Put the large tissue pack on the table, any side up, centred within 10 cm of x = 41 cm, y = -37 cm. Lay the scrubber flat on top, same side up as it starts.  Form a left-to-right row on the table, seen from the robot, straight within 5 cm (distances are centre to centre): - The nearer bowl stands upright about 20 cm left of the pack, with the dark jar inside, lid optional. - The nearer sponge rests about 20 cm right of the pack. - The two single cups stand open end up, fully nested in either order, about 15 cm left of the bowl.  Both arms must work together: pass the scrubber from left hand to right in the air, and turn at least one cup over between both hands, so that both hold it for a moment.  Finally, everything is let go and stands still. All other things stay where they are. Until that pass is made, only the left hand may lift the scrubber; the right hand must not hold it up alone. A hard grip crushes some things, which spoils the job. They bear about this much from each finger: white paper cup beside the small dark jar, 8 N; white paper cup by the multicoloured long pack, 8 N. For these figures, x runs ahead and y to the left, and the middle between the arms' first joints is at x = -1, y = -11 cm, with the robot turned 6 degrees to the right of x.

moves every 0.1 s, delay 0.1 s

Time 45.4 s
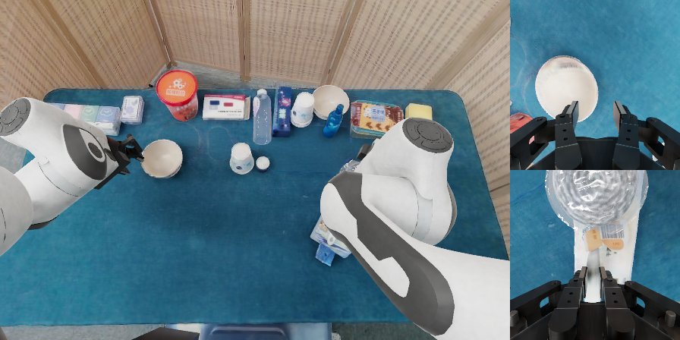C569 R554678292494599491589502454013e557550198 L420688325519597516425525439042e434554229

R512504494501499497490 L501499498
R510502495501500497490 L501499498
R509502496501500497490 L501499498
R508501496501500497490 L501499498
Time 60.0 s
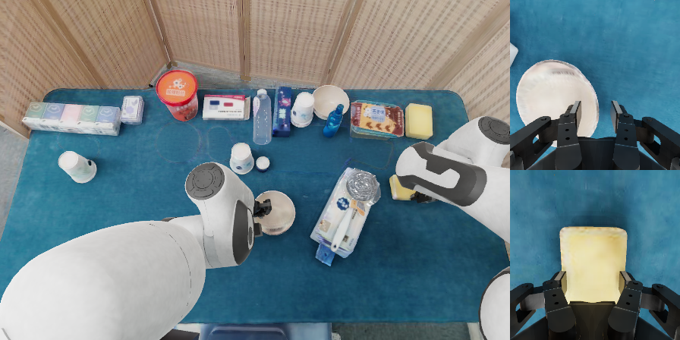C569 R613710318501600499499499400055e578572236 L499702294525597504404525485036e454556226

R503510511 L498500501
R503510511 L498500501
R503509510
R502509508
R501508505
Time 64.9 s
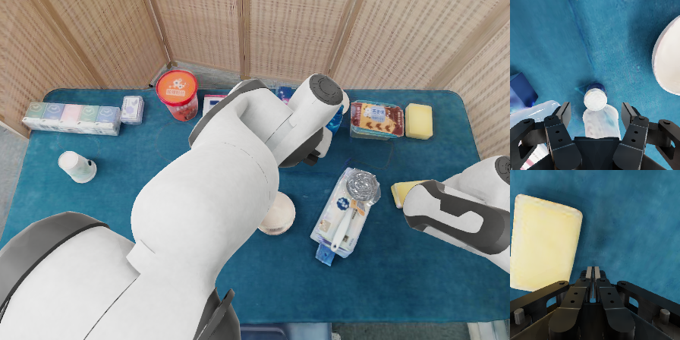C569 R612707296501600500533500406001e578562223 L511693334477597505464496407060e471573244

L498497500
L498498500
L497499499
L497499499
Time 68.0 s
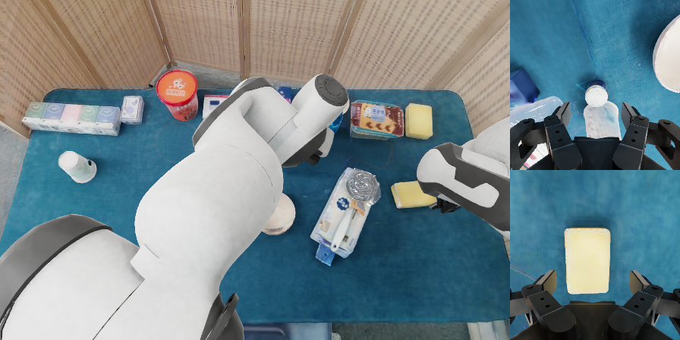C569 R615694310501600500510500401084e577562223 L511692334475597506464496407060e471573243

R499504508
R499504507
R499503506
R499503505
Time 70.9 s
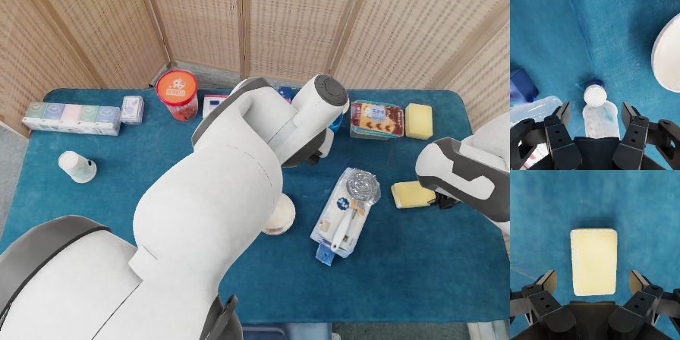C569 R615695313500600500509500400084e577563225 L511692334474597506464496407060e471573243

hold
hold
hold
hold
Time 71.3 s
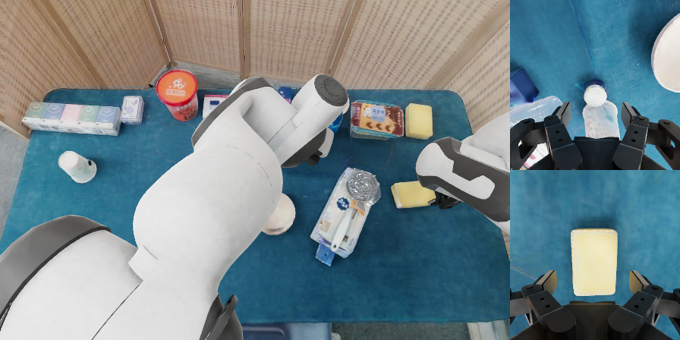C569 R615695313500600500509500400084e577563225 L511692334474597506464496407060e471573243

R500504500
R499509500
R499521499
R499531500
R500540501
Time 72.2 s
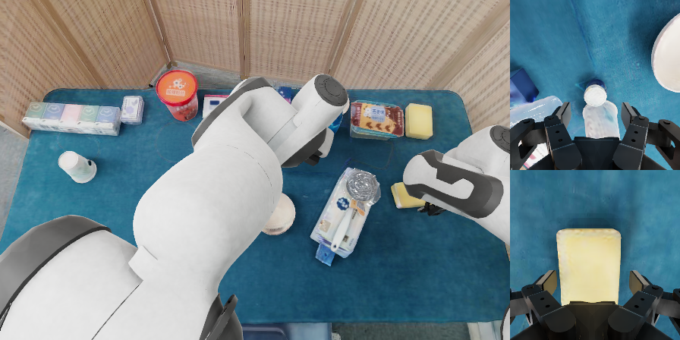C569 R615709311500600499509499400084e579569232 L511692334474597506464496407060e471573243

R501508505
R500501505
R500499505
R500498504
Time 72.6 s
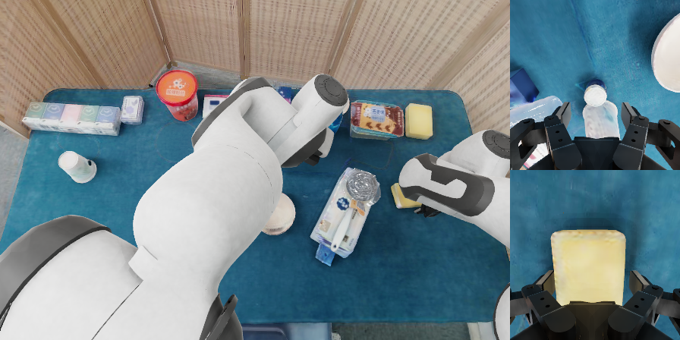C569 R615713311500600499509499400084e580571234 L511692334475597506464496407060e471573243

R500499503
R499499503501499499460
R499499503501499499460
R499499502501499499460
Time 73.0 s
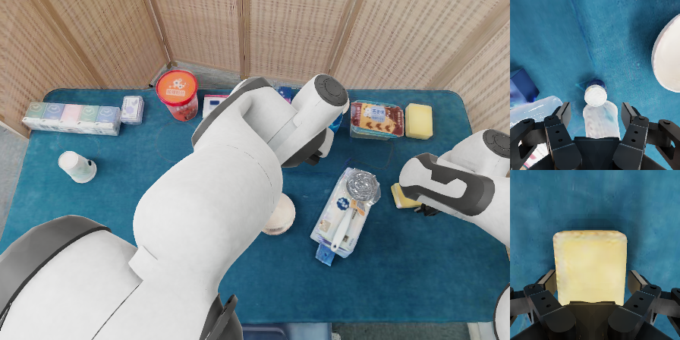C569 R615712312500600499510499400073e580571234 L511692334475597506464496407060e471573243

R500500502501499499460
R500500501501500500460
R500500501501500500460
R500500501501500500460
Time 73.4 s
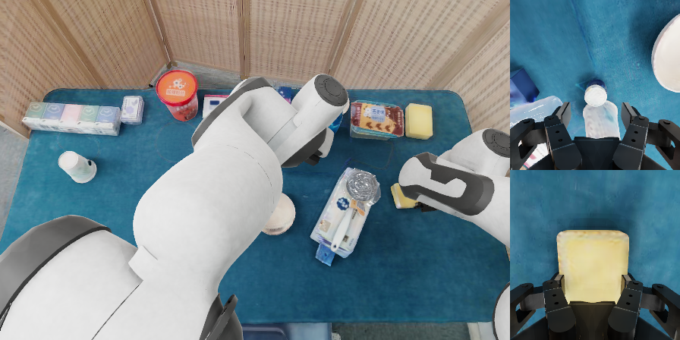C569 R615712312500600499510499401055e580571234 L511692334475597506464496407060e471573243

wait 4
R500493501
R500485500
R498473488
R496461474
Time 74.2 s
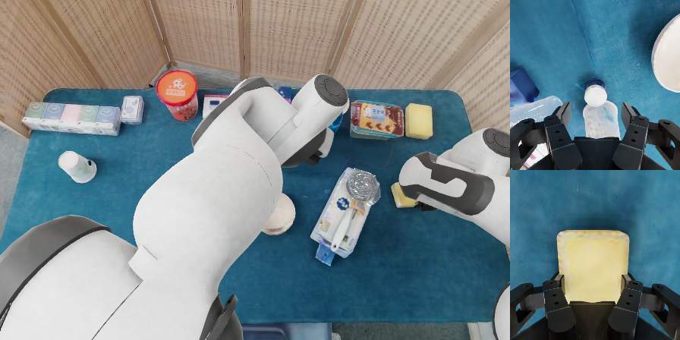C569 R615712313500600500510500401055e580571233 L511692334475597506464496407060e471573243

R493465462
R491473455
R489483455
R490491460499501500490
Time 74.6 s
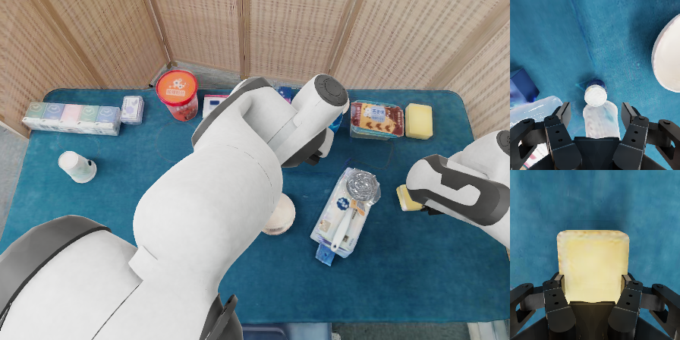C569 R615705307500600500510500401055e579566228 L511692334475597506464496407060e471573243

R491495468
R494496474
R495498480
R497499485
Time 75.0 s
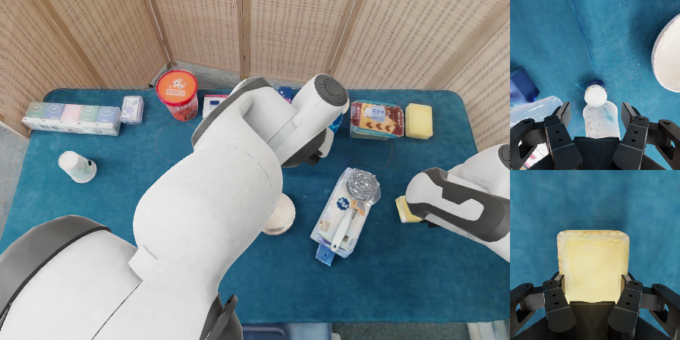C569 R613705300500600499510499400055e577563224 L511692334475597506464496407060e471573243

R497500487
R498502489
R498503489
R499502490
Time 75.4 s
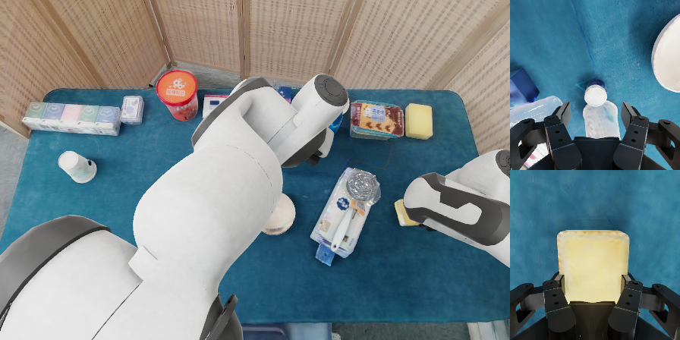C569 R613706298500600499509499400055e577563224 L511692334475597506464496407060e471573243

R499500492
R499499493
R499499494
R499499494
R499499494
R499499494
R499499494
R499498494
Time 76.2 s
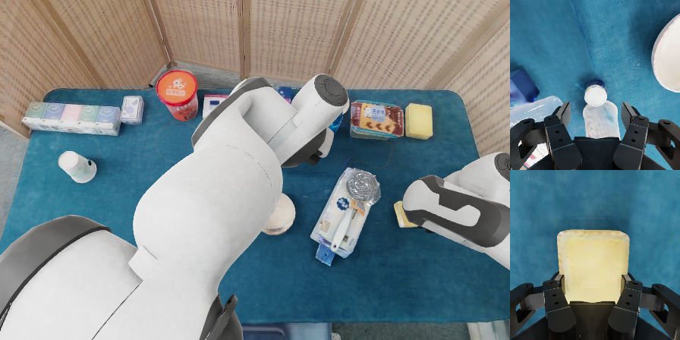C569 R612707297500600500509500400055e577563224 L511692334475597506464496407060e471573243

R500498495
R500497497
R500496498
R500495498
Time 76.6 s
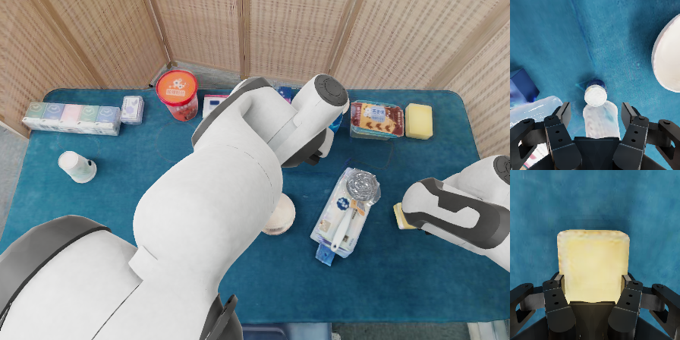C569 R612708296500600500509500400055e578563224 L511692334475597506464496407060e471573243

R500495498
R500495498
R500496498
R500496498
R500496498
R500496498
R500497498
R500497499
R500498499
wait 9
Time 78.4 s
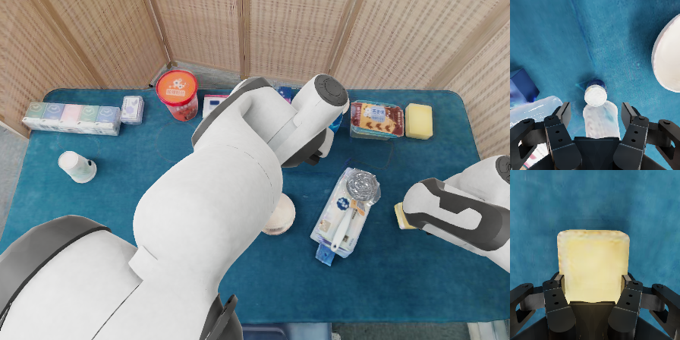C569 R612707296500600500509500400055e577562223 L511692334475597506464496407060e471573243

R500504499 L498505500
R500508499 L497510501
R500512500 L493522501
R501516501 L490533502
R501517502 L487542503
R502518504 L485547504
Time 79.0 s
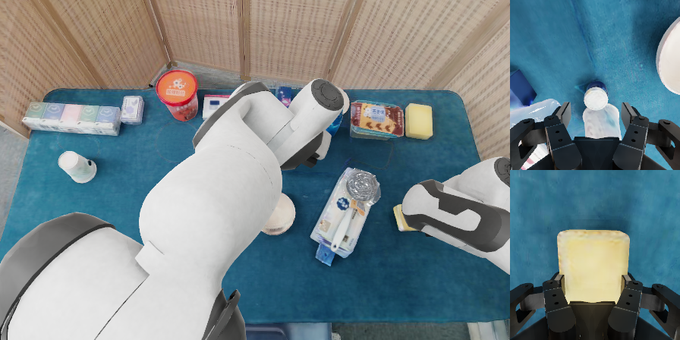C569 R612708295500600499509499400055e577562223 L510697334475597506464497407060e472574244

R502516505 L487540504
R503513505 L490531503
R503511506 L493519502
R503510506 L496509502
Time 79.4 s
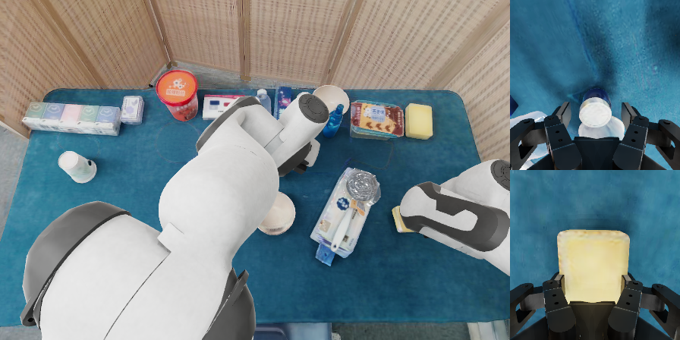C569 R612709295500600499509499400055e578563224 L506709335474597506464496407060e474579248

R503509506 L498503502
R503509506 L499500502
R503509506 L499500502
R503509506 L498500502
R503509506501500500530 L498500502500499500460
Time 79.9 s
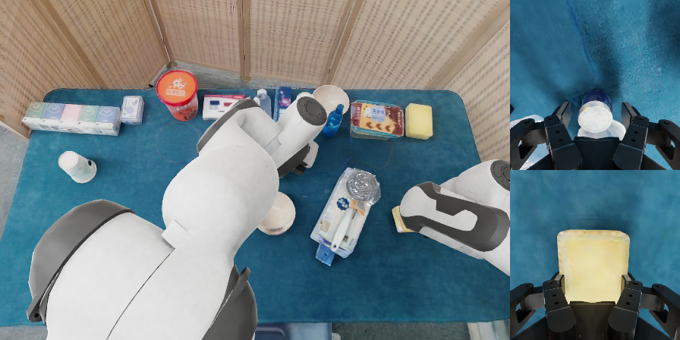C569 R612709295500600499509499400055e578563224 L506710335474597506464496407060e474580249

R503509506501500500530 L498500502499499500460
R502508505500500500530 L499500501499499500460
R501505505500500500521 L499500501499500500460
R501504506500500500507 L500501500499500500463
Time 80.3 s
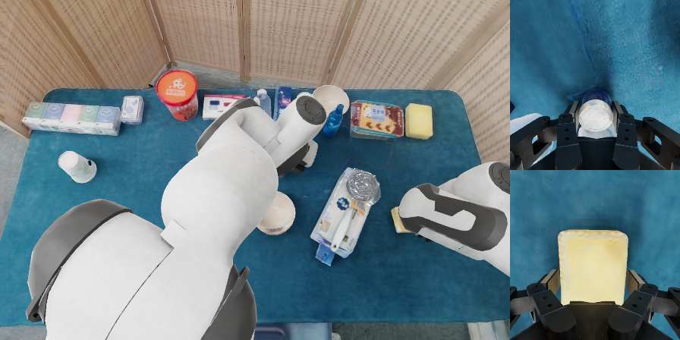C569 R612711295500600500509500400081e578564225 L506710335475597506464496407037e474580249

R501503507 L500501500499500500463
R501503507 L500501500499500500463
R501503506
R501503506
R501503506
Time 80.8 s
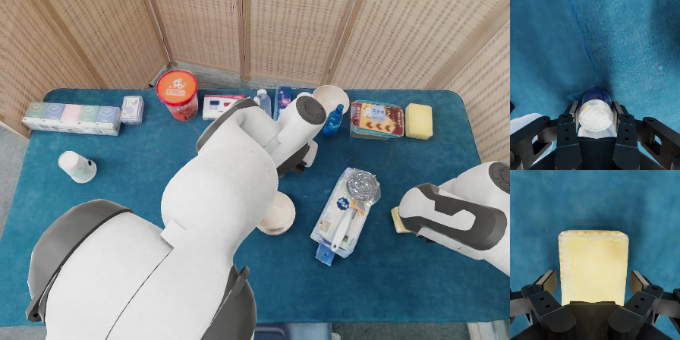C569 R612711295500600500509500400084e578564225 L506710335475597506464496407037e474580249

R500503505
R500503504
R500494504 L503491499
R500485504 L506481499
R500463504 L511459498
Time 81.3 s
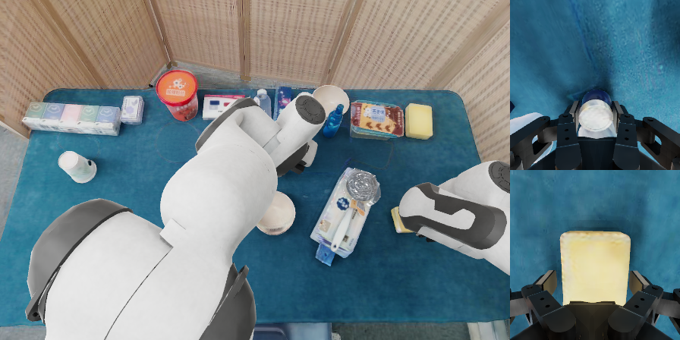C569 R612711295500600500509500400084e578564225 L506710335475597506465496407037e473580249

R499442502 L516438496
R498422500500495500500 L518422486
R497411497500489500500 L518413476
R497431494500490500500 L511434475
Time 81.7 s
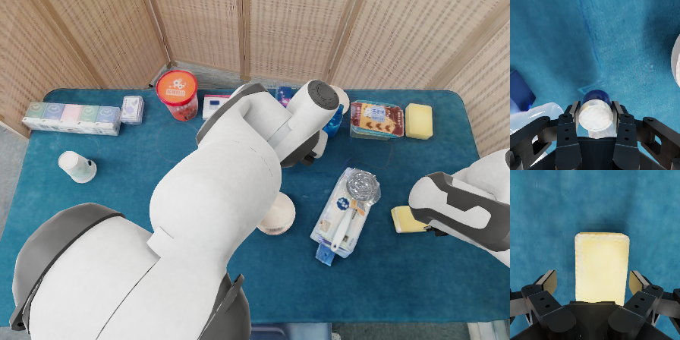C569 R613699298500600500512500401084e576560219 L510697336475597505465496407037e472576246

R497443492500490500500 L505456463
R497454492499490500500 L498478453
R497458491498488500500 L494490442
R497467493498490500500 L493494448
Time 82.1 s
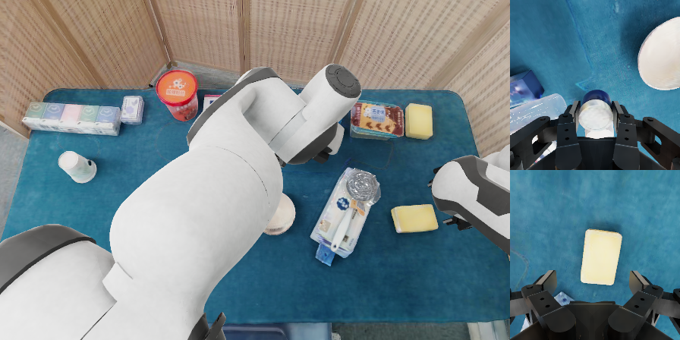C569 R613681298500600502522501403084e571553208 L514683330475597505464496407037e469569239

R498470494499492499500 L493492447
R498475495499494499500 L493490447
R498477495498494499500 L493490443
R498481495498496499500 L493490451
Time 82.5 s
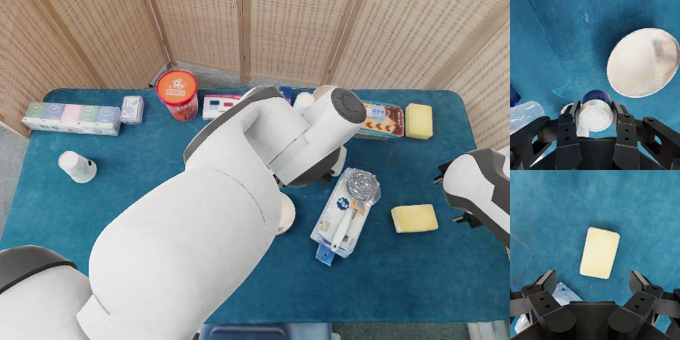C569 R613673297500600502530502405084e569552204 L514684317473596503465493407037e467564234

R499485495498497499500 L493498453
R499490495 L493505459
R498493495 L493510463
R498494495 L494512467
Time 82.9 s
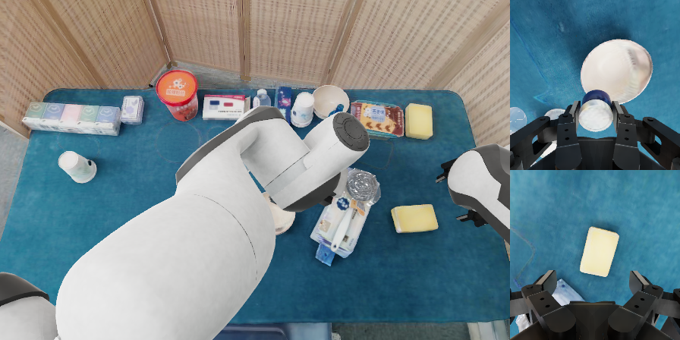C569 R613671297500600502532502405084e568551202 L513684307473596503464493407037e464560229

R498494495 L495509471
R499494495 L495503477
R499494495 L496502483
R499494496 L496501488
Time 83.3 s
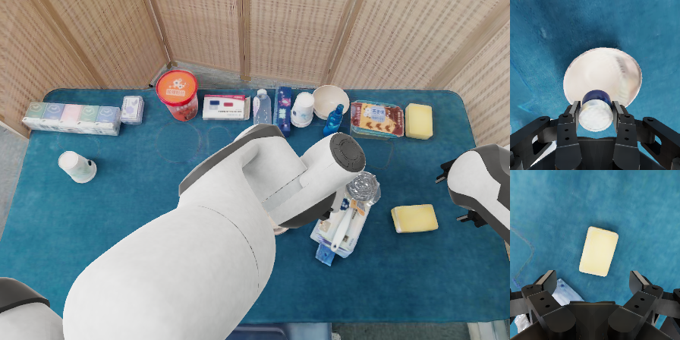C569 R613671297500600501533501405084e568551202 L513689301473596503464493407037e464560227

R499494496 L496502490503500498490
R499494496 L496503491
R499495497 L496505491
R500496497 L496506491
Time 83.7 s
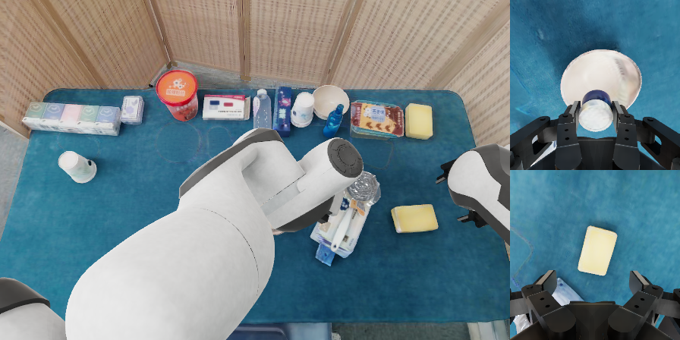C569 R612670297500600500533500406084e568551202 L513691300474596504464494407037e464560227

R500497498 L497505492
R500498497 L497503493
R499498498 L498502494
R499498498 L498501494
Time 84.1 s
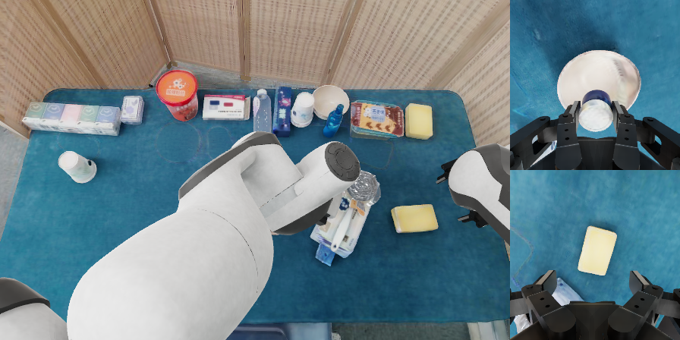C569 R613670297500600500533500406084e568551202 L512692299474597504464494407037e464560227

R499498498 L498501495
R499498498 L498501495
R500498498 L498501494
R500498498 L498501494
R500498498 L498501494
R500498498 L498501494
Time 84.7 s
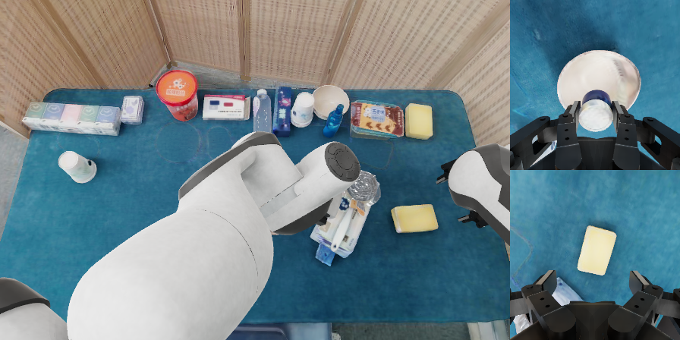C569 R612670296500600500533500406084e568551202 L512692299474597504464494407037e464560227

R499498499 L498501495
R499498499 L498500494
L498498495
L498497497
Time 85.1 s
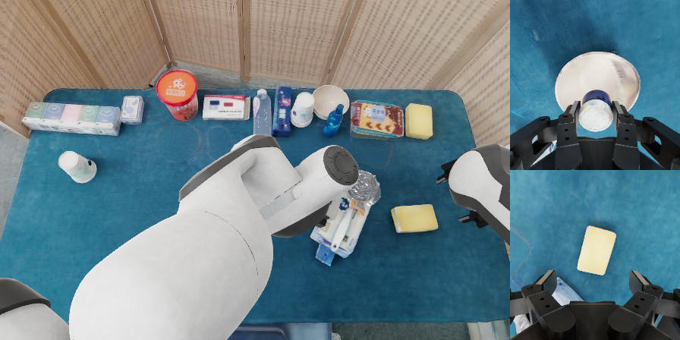C569 R612669296500600500533500406084e568551201 L512693298475597505464495407037e464560227

L498496498
L498496498
L498496498
L498496498
L498496498
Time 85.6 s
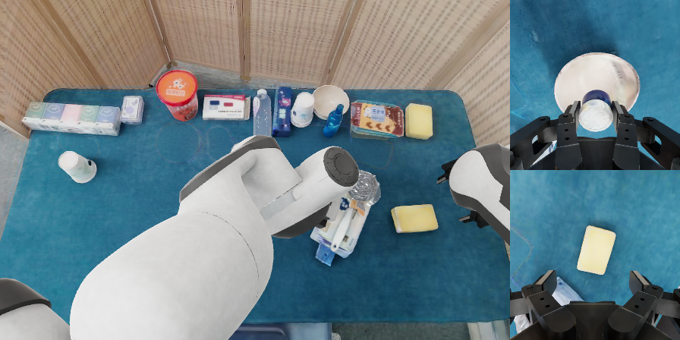C569 R612669296500600500533500406084e568551201 L512693298475597505464495407037e464560227

L498496498
L498496499
L498496499
L499498500
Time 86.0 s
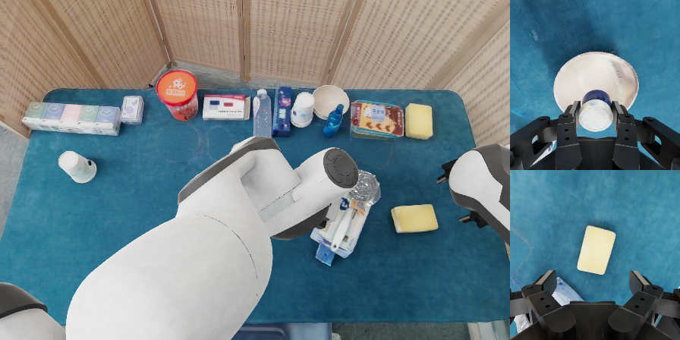C569 R612669296501600500533500406084e568551201 L512693298475597506464496407037e464559226

hold
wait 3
L500506500
L501512500
L501526499
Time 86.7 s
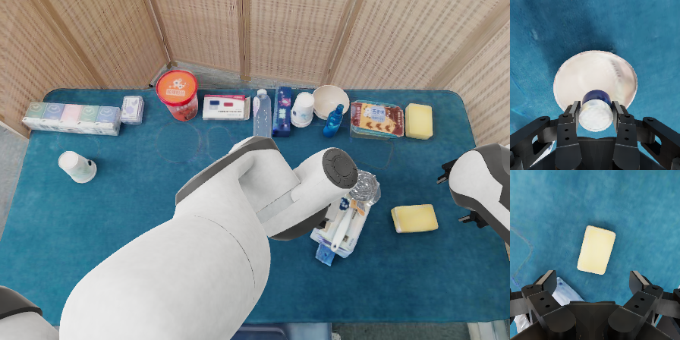C569 R612669296501600500533500406084e568551201 L512692298475597506464496407037e463559226

L501538499
L502544500
L503546502
L504538504
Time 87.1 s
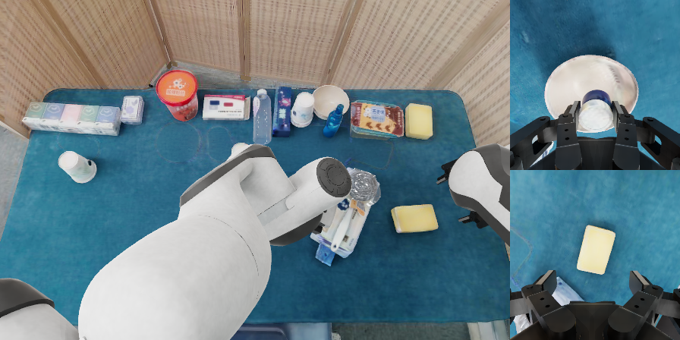C569 R612669296500600500533500406084e568551201 L511699296476597506464497407037e465560228

L504528505
L504517506499499501514
L505510508500499501512
L506507508500499501512
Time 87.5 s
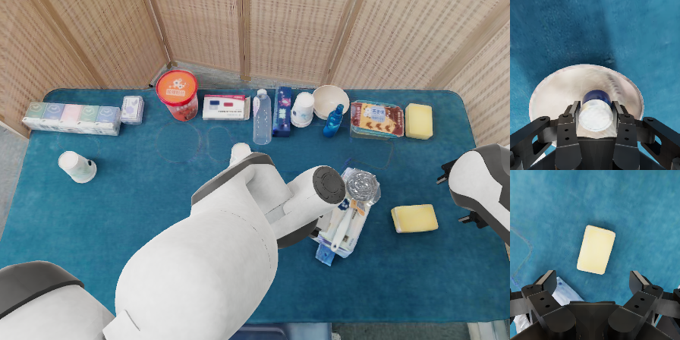C569 R612669296500600500533500406084e568551201 L511706295475597505464496407040e468563230

L506507508500500501506
L505507508
L504508507
L504508507
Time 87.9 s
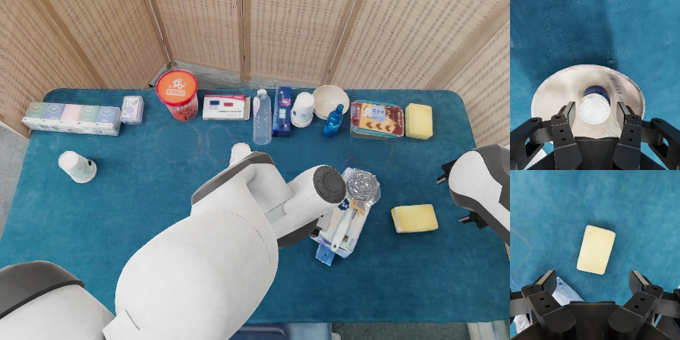C569 R612669296500600500533500406084e568551201 L511705295476597506464497407049e468563231

L504508507
L504508507
L504508507
L504508506
L503498505
L502486503
L501465502499497497500
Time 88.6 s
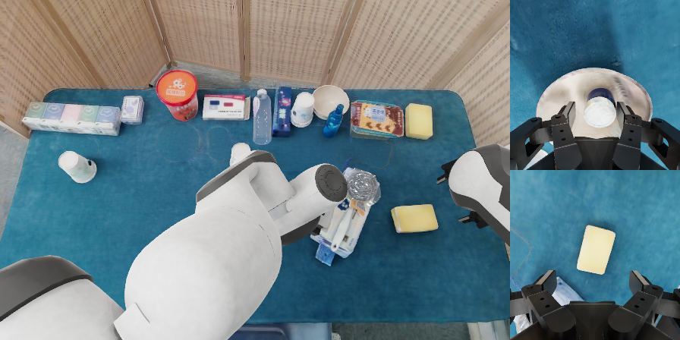C569 R612669296500600500533500406084e568551201 L512706297475597506464497407049e469564231

L500447500499495494500
L498436497499492487500
L496431493498489480500
L489433492497488476536
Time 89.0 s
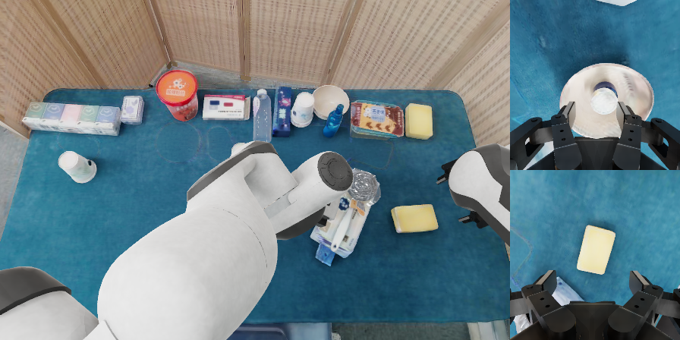C569 R612669296500600500533500406084e568551201 L515696300481598507469501405049e465561228

L484438492498487474536
L477450501499487473533
L472460508500488473522
L467474516500488474510
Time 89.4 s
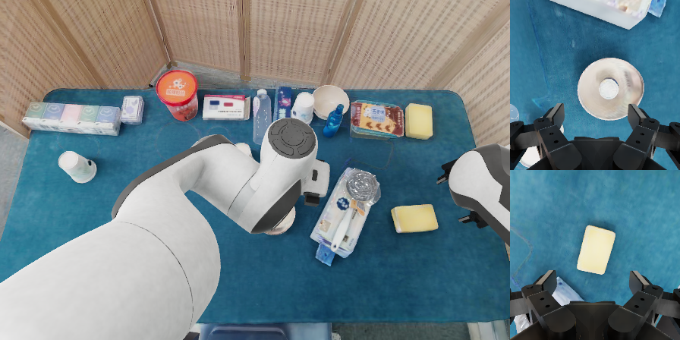C569 R612669296501600500533500406084e568551201 L513679303504600505483506402080e453554221

L464485522500488475500
L473492514501491482500
L474496516501491482500
L476495518501490480500
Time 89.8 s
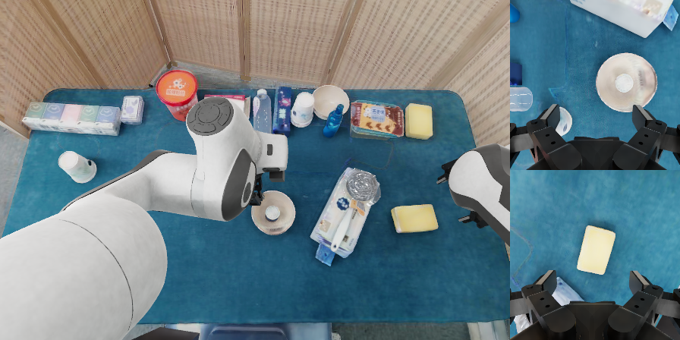C569 R612669296501600500533500406084e568551201 L503675312526596507497508400085e447552219

L483495513501493484500
L476497519502492483500
L475498524501490481500
L482499518501493484500
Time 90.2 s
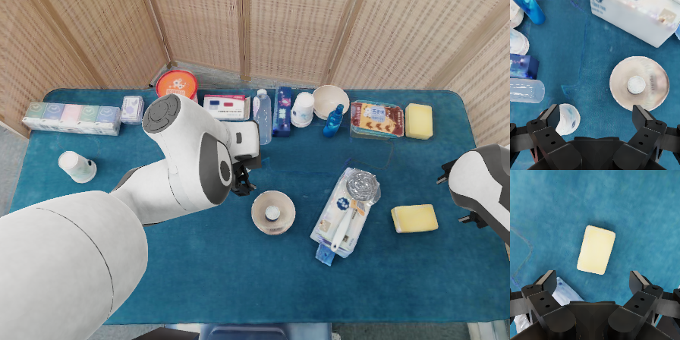C569 R612669296501600500533500406084e568551201 L497674318541591511508508401085e445552220

L478501523500492483500
L480501528500491480500
L487500524500493483500
L485506529501493481500
